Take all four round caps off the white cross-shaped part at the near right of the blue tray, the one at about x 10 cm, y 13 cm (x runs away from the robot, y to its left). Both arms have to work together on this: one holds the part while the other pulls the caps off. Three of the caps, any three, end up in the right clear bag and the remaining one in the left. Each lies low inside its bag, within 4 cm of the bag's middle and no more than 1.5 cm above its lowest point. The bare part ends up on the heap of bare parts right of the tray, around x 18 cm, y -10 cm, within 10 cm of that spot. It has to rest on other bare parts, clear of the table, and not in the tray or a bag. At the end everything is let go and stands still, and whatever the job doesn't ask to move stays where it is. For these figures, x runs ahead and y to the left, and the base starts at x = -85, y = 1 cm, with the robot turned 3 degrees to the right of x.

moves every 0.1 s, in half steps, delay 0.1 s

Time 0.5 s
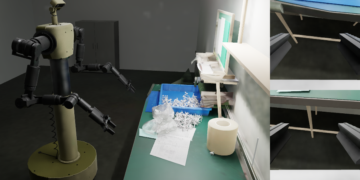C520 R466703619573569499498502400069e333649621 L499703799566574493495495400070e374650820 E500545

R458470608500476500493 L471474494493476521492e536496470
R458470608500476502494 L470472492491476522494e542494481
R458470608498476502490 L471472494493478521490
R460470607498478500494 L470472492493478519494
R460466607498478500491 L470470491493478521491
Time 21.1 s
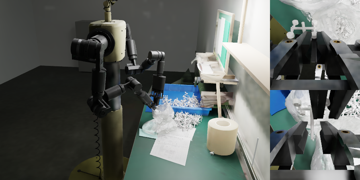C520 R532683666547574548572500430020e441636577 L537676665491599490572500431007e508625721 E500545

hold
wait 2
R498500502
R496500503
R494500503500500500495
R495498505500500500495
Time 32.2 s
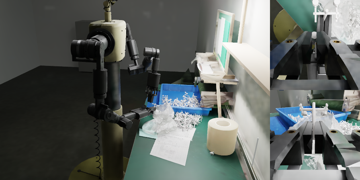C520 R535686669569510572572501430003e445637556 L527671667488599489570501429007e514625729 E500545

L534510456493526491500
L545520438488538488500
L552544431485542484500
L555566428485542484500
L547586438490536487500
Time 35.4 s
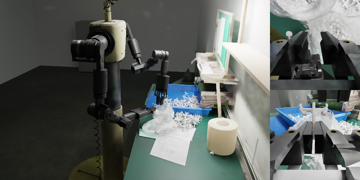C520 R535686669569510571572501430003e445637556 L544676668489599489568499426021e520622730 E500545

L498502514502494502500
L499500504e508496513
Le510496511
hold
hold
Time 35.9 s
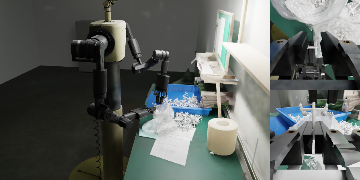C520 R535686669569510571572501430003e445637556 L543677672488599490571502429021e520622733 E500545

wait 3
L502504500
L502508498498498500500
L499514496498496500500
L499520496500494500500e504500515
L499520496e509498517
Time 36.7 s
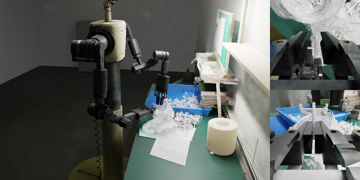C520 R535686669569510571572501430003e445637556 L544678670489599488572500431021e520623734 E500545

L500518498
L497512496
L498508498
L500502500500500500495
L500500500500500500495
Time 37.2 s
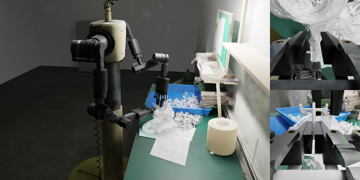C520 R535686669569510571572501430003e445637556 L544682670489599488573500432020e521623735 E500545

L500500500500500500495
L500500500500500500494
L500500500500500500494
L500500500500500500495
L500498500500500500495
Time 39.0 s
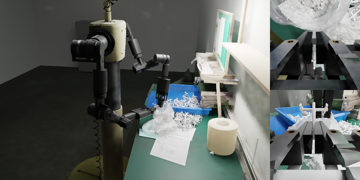C520 R535686668570510571572501430003e445637556 L546683673488599489573501431005e522623739 E500545

L503486504
L500492502
hold
hold
hold
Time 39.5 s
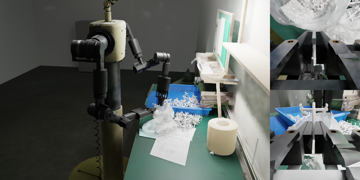C520 R535686668570510571572501430003e445637556 L546681673489599489573501431005e523622738 E500545

L504498489498506498500
L509498480495512497500
L514498459493524491500
L517498443492534489500
L514508435490536487500
L509518432488538488500
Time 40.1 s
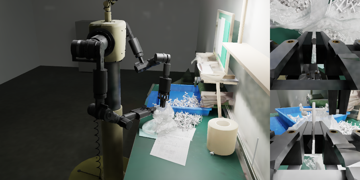C520 R535686668570510571572501430003e445637556 L550681665493599486557493418005e525619736 E500545

L500534433488538488500
L498542438490536487500e482506475
L496558452493526491500e472514474
L496572462495516495500
L497578478498508498500
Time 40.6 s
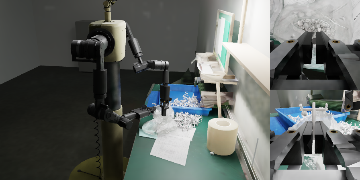C520 R535685668570509571572501430003e445637556 L550692649497598478529480406005e523620730 E500545

L498582488
L497566492e473512482
L497548494e475510482
L497528494500500500518
L499514496500500500518
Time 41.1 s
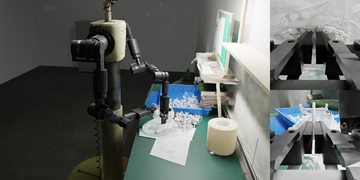C520 R535685668570509571572501430003e445637556 L550709646497598478527480406006e518622727 E500545

L500506498500500500515
L500502500500500500505
hold
hold
hold
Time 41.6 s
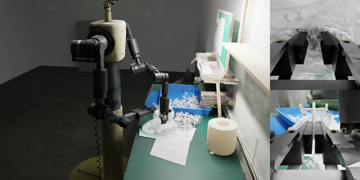C520 R535685668570509571572501430003e445637556 L549710646497597478527480406021e518622726 E500545

hold
L500482502
L501466504
L502432510
L502406514
L496400527503490504500
L488406540505480505500
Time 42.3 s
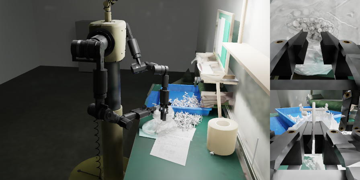C520 R535685668570509571572501430003e445637556 L549695648496597478528480406021e519622728 E500545

L479420558509470509500
L473432571512462512500
L471448575510462513500
L469460574510464513500
L471480569510468511500
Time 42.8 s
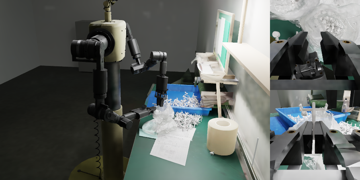C520 R534685669569509572572500431003e445637556 L543676664493599484557491418021e518623731 E500545

L472496565509470509500
L479504548507478507500e493512532
L487504530503488506500e505504530
L495502517
L499500504
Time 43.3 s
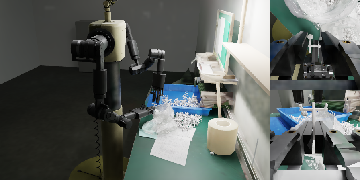C520 R534685669569509572572500431003e445637556 L537676677489599488572500431021e515627737 E500545

hold
hold
L498504502
L495510505
L493514507502498498506
L495514507502498498506
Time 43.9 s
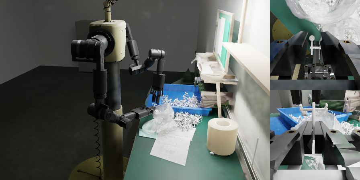C520 R534685669569509572572500431003e445637556 L537677678489599489573500431021e515627738 E500545

L497508505500500500506
hold
hold
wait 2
L500502498
L500506498
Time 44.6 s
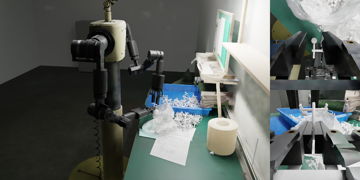C520 R534685669569509572572500431003e445637556 L536678678490599489573500432025e514628739 E500545

L498510498500500500496
L498514498
L498512498500500500495
L498508498
L500504500500502500492
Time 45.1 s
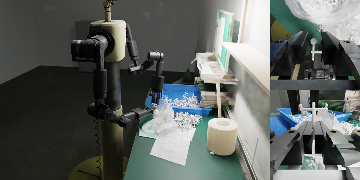C520 R534685669569509572572500431003e445637556 L536681678490599488573500432021e513629740 E500545

L500502500500502500495
L500500500500500500493
L500500500500500500495
L500500500500500500495
L500500500500500500495
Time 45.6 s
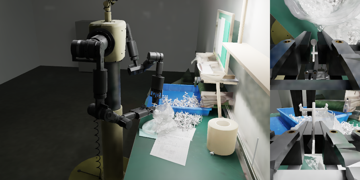C520 R534685669569509572572500431003e445637556 L536681678490599489573500432008e513629740 E500545

L500500500500500500495
L500500500500500500495
L500500500500500500495
L503502504500500500506
L505504505
L507506507
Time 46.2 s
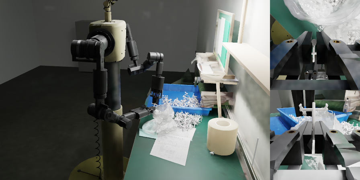C520 R534686669569510572572500431003e445637556 L536682678490599488573500431007e513629740 E500545

L509506509
L507504509
L507504509
L505494507
L505484505
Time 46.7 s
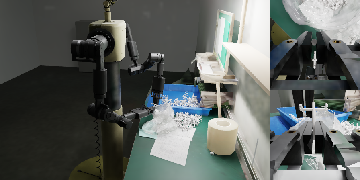C520 R534686669569510572572500431003e445637556 L538683680489599489573500431007e513629742 E500545

L505484505
L505486503
L502492502
Le507496507
Le507496509
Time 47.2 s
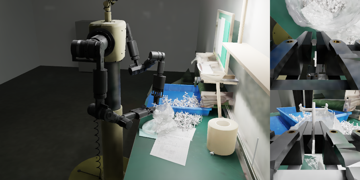C520 R534686669569510572572500431003e445637556 L538681681489599489572500431007e514628742 E500545

hold
hold
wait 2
L502500502502506498500
L506504501503514495500
L514508500504526489500
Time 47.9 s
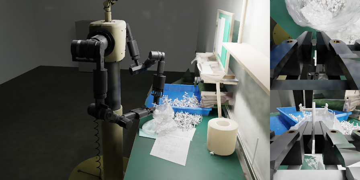C520 R534686669569510572572500431003e445637556 L539680681490599490570500429007e516628743 E500545

L518510501508538485500
L523512502510544484500
L524512500510544484500e504494487
R511494492506502509497 L525518502509544480500e490504487
R520488487511504518497 L522524501509542478500
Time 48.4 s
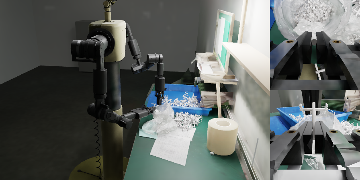C520 R534686669569510572572502431003e445637555 L545683681502600499539498408006e519626743 E500545

R537478476522508537497 L523546502510536474500
R551472466533514554497 L523564504509530468500e454530517
R556476471540520562497 L521580505506520473500e431542515
R554484481545526568497 L519592503505512479500
R551488490549530569497 L519576503502506489500
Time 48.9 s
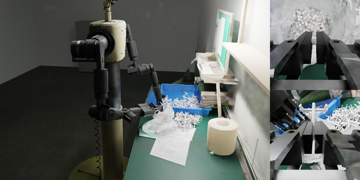C520 R546681662571522567551550430003e448637550 L551699682526597502513499401006e511631745 E500545

R550492494550532571497 L517560503
R548494496550532573497 L511536502500500500517e458516489
R548492498552532573497 L506518501500500500517e447520482
R549496502553536568497 L498508500498498500514
R552498506553540565497 L498502500500500500505
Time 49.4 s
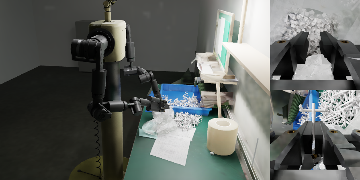C520 R560679660570540560483590460003e444637567 L555710682529596503510500401019e502635744 E500545

R553502514555544564497 L494486501e467508483
R557506517554548560497 L489468498e458510476
R558506519552548561497 L479440497499494504500
R556506521552548561497e565462565 L475416496497494509500
R556508523549544553497e579488502 L477410498497490519500
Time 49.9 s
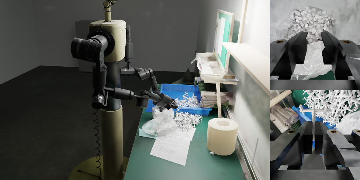C520 R575680664567552553430567524003e448627600 L551701682527596503512500401021e497636740 E500545

R562514518542540546497 L482412499495484529500e525476439
R562520520531528531497 L496422513496486523500e532476460
R561528525524520521497e584482482 L506434525497490517500
R552532520517518516497 L511458529499494508500
R543530515511512508497 L512474522
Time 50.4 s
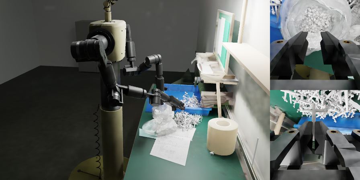C520 R589687669564557552426528561003e469623599 L549682686509600502523500403021e504631732 E500545

R524528512509506505497e553488467 L506490511e524494524
R512530502e545494462 L501496504e526494524
R506524499
R502518500
R502510498
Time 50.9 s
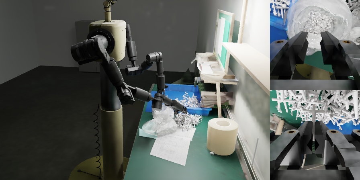C520 R593695672564557552427522565003e480621594 L550680688508600502523500403021e508630734 E500545

R502506498
R500502500500502500514e512498486 Le512496512
R500500500500502502514e508500487 Le512496512
R502498498498498498513
R500498500500500500505
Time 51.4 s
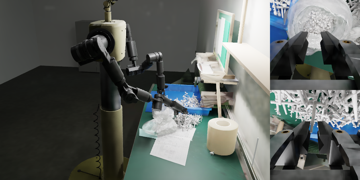C520 R593696672564557551428522566013e483620591 L550680688508600503523501403021e509630736 E500545

hold
hold
hold
hold
hold
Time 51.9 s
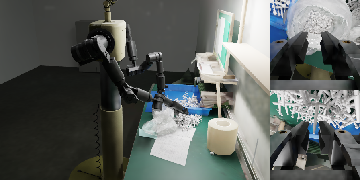C520 R594696671564557551428521566015e483620591 L550680688508600502523500403021e509630736 E500545

hold
hold
R498498498
R495494497
R489488492
R484482486
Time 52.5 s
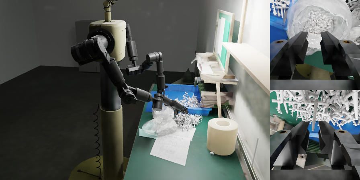C520 R593694672564557552428521566015e480621591 L550680688508600502523500403021e510630736 E500545

R474476480e457530483
R470470474e452532477
R465466471496498499507
R460462468498500500507
R470472474500500500507
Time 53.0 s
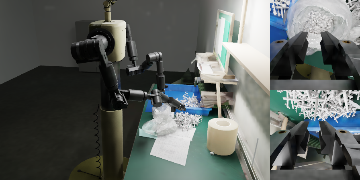C520 R586686666564557552428521566018e469628589 L550680688508600502523500403021e510630736 E500545

R479484481e481514473
R490492489e496508476
R497500494
hold
hold
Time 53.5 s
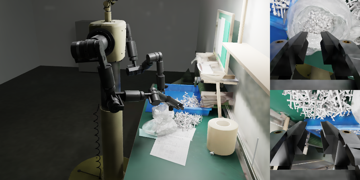C520 R582683663564557552428521566022e464631585 L550680688508600502523500403021e510630736 E500545

hold
hold
hold
hold
hold
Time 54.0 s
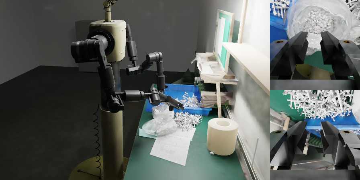C520 R582683663564557552428521566022e464631585 L550680688508600502523500403021e510630736 E500545

hold
hold
hold
hold
hold
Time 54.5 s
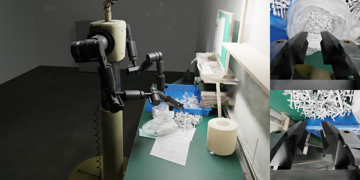C520 R582683663564557552428521566022e464631585 L550680688508600502523500403021e510630736 E500545

hold
hold
hold
hold
hold
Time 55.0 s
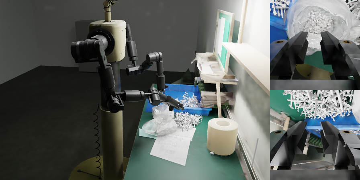C520 R582683663564557552428521566022e464631585 L550680688508600502523500403021e510630736 E500545

done
